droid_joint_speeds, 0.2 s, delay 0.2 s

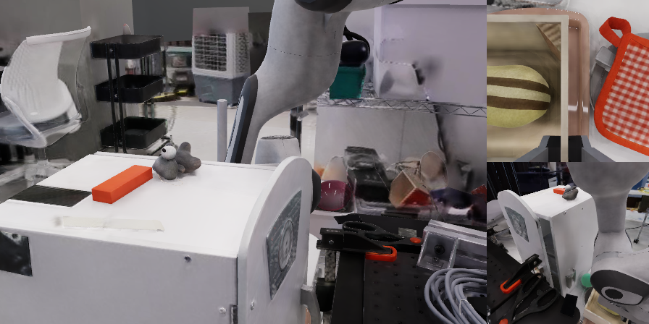R joints -34 87 -4 -84 30 167 -30, 404 -351 -311, -1 6 -100, 19 -98 -6, 4. Camera 215 527 242, 26 -91 -33, -96 -28 0

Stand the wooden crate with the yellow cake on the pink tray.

[0.00, 0.09, -0.01, 0.10, -0.01, -0.01, 0.02, 1.00]
